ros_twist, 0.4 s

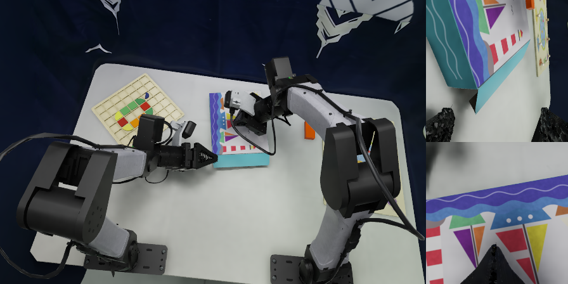R 373 -24 76, 2 61 -80, 100 -6 -2, 0. L 264 49 56, 17 -87 -46, -17 -48 86, 69. Camera -13 22 793, 41 2 -91, 8 -100 1

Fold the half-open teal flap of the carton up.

right_twist: {linear: {x: 0.000, y: 0.000, z: -0.021}, angular: {x: -0.01, y: -0.01, z: -0.01}}
right_gripper: {position: 0.000}
left_twist: {linear: {x: 0.002, y: -0.027, z: -0.009}, angular: {x: 0.01, y: 0.00, z: -0.01}}
left_gripper: {position: 0.070}
